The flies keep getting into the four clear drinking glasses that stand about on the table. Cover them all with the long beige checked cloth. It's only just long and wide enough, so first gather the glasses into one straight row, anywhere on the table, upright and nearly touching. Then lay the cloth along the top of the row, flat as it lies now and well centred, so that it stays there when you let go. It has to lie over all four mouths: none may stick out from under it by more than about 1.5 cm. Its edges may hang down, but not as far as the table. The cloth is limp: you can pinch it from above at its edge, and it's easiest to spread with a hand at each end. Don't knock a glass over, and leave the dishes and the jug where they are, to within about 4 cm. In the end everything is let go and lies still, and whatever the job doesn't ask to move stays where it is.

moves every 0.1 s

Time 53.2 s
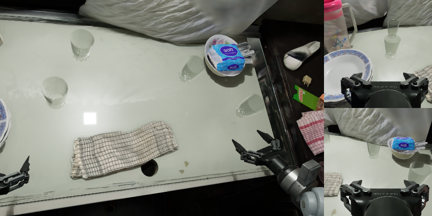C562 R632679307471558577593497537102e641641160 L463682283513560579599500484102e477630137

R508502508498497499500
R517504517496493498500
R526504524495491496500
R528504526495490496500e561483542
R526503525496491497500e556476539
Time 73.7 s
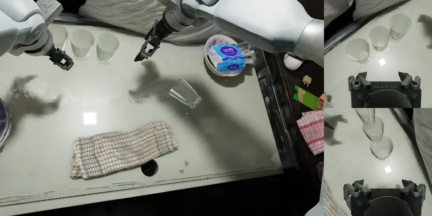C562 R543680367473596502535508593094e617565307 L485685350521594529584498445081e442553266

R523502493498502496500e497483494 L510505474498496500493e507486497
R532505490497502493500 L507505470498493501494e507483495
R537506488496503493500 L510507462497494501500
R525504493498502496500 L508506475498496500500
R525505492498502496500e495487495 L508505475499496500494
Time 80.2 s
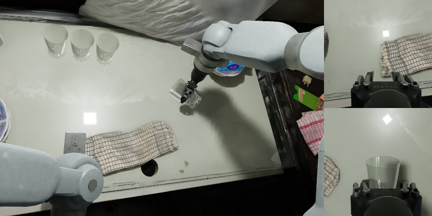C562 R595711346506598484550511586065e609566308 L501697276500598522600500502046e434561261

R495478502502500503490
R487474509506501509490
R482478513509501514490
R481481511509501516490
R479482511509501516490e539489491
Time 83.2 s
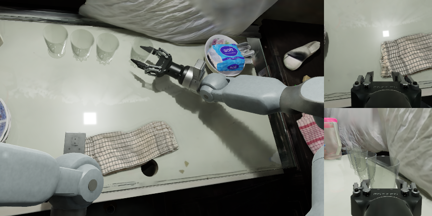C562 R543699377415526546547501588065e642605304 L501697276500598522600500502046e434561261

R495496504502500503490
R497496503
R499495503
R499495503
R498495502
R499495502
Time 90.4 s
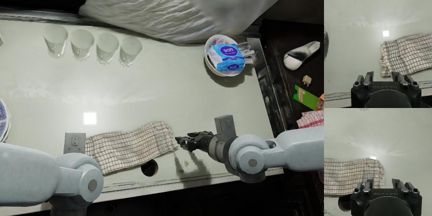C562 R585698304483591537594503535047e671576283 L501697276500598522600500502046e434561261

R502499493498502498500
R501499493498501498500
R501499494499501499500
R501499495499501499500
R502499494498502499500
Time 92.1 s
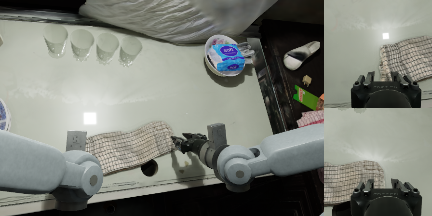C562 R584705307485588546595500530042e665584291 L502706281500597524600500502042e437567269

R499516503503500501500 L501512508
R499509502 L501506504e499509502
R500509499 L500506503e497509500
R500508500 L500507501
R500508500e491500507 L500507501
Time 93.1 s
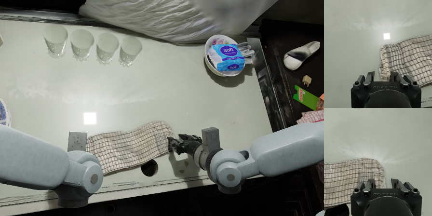C562 R584713308485586548596500530042e660588295 L502713282499597525600501503042e439574273

R499503499499500500460e493496505 L501501502501500499460
R499502500499500500460e493496504 L501500501501500499460
R500500501500499500470 L499501500500500500470
R498500499500499500490 L502500501500500500490
R499500499500499500493 L502500501500500500493
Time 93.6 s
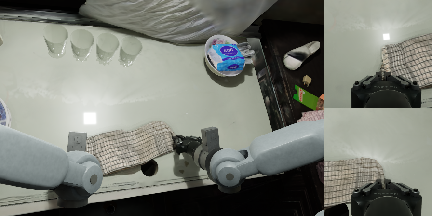C562 R584713308485587548595500530009e658588296 L502714283499597525600500503008e439575273

R499501499500500500493 L500500501501500500493
R499500499500500500493 L500500500501500500493
R500500500
hold
hold
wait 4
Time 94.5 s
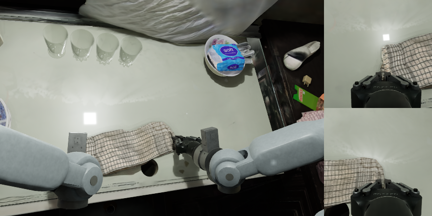C562 R583714308485587548595500530009e658587296 L503714283499597526600500503008e439574273

R499492500 L501491501
R499483499 L502483501
R495469500 L503470505
R493461502 L504461507
R489457511501502501493 L499457520501502499493
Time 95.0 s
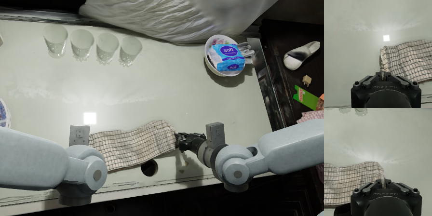C562 R582703308485587547595500530009e660580294 L503703284499597525600501503008e437567268

R488458518501503501493 L493458529500504499493e479477460
R485462526501504501493 L487464540501504499493e480486461
R485467530501505501493 L483469545502504500493
R484470533502504501493e496491500 L481471547502503500493
R484471533502504500493e494492502 L482471547502503500493
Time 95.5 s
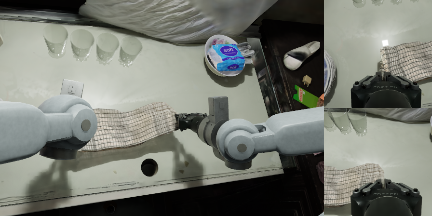C562 R576685320489587548598500522009e660570292 L496685302501597524600500493008e429557252

R484472532501505500493 L481472547502504500493
R483471533502505501493 L481471547501504499493e498495491
R483470533502505501493 L481471548501503499493e501493495
R484471532501505500493 L481470549502503500493
R485474530501504500493 L483474543502503500493
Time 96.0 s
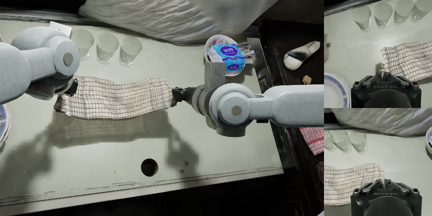C562 R568672334493587549599500514009e655566294 L488672324504597525599500485008e431552249

R487478526502504501493e495507506 L485478537501503500493
R490482522501504500493e497512506 L487481532501503500493e516480508
R489487521500504501493 L487483533501503500493e532463514
R487488523500504501493 L483485534500502501493
R489489522500504500493 L481487533501502501493
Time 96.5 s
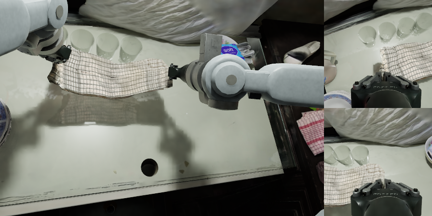C562 R563664344496587549600501508009e651567297 L484665338506597524598499479008e441541254

R488491524501503500493e488511509 L481490534501502501493
R487493526501503500493e488515510 L482492534500502501493e538482522
R487496525500503501493 L482492535e536487523
R486497529 L480495535
R485499533 L480497536
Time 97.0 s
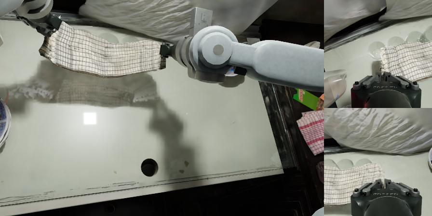C562 R557661357498586550600500504009e644570301 L477661355507597524597500475008e457535264

R486501533e483516511 L481498533
R486503533e483520511 L481499534
R486506533 L481502535
R486505531 L482503533
R491516522 L486513523
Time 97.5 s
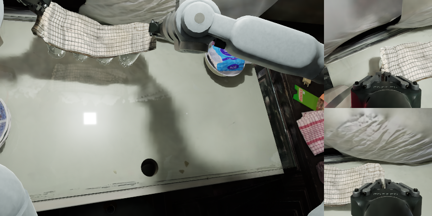C562 R550662373498586550600500504009e635576306 L470663371507597524597499475008e469541277

R495526513e491527506 L490522514
R499527506e495527505 L496522507e508514513
R501523502 L497517504e509509510
R502517502 L497514503
R503516500 L496514500
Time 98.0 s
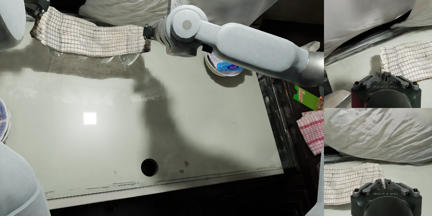C562 R549672377497586551600501504009e633585308 L467673374506597525597500475008e472548283

R503513500 L498510501
R502511500 L498508501
R502510501 L498507501
R502509501 L498506500e506503504
R502508500 L498505501e507502504
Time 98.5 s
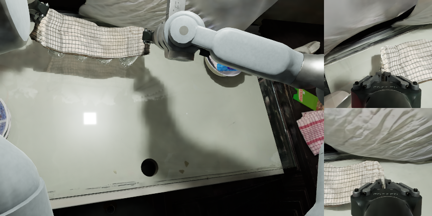C562 R549677377498586550600501503009e633587308 L466678374506597525597500476008e473550284

R502507500 L498505500
R502508500 L499505500
R502506500 L500503501
R502504500 L499501501
R501502501
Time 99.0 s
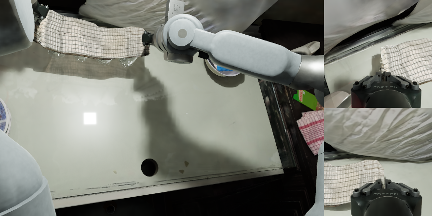C562 R550679376498586550600501504009e633588308 L466680374506597525597501475008e473551285

R501502501
R501502501
hold
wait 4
R500500500500501500525 L501500500500501499525
R500500500500501500525 L501500500500501499525
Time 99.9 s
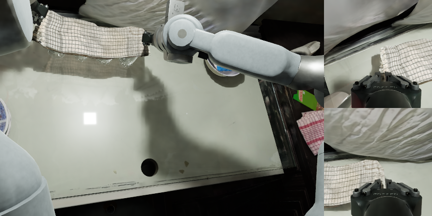C562 R550680377498586551600501503019e633588308 L466680375507597525597500475019e473551285

R500500500499500499520 L499501500500500500520
R500500499500500499506 L500501500500500500506
hold
hold
hold
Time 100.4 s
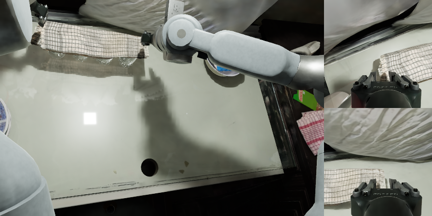C562 R550680377498586550600500503032e632588308 L466680375507597525597500475031e473551285

R502488500 L498488499
R504476499 L496477499
R514465496 L486466494
R524461492 L479464487
R525467491 L477470485
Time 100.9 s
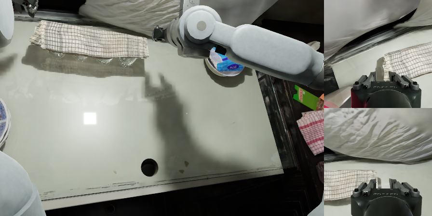C562 R557667374499587550600500503032e639582306 L460666372507596525597500475031e471544280

R520474491 L482477487
R510487494 L491489491e504491495
R503495499e506503498 L496497497e506496500
Re503505500
hold
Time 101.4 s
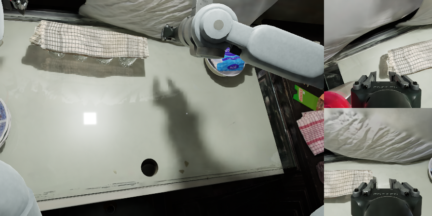C562 R560662372499586550600500503032e645580303 L456662369507597525597499475031e471540277

hold
hold
hold
hold
hold
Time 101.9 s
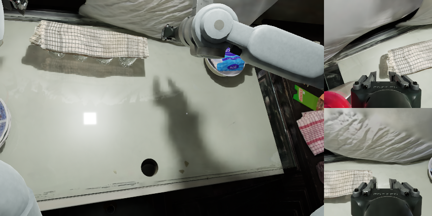C562 R560662372499586550600500503032e645580303 L456662369507597525597500475031e471540277

hold
hold
hold
hold
hold
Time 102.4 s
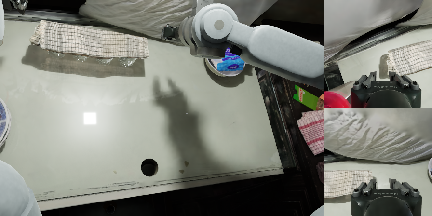C562 R560662372499586550600500503032e645580303 L456662369507597525597500475031e471540277

hold
hold
hold
hold
hold
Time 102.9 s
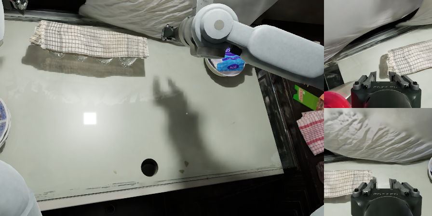C562 R560662372499586550600500503032e645580303 L456662369507597525597500475031e471540277

done
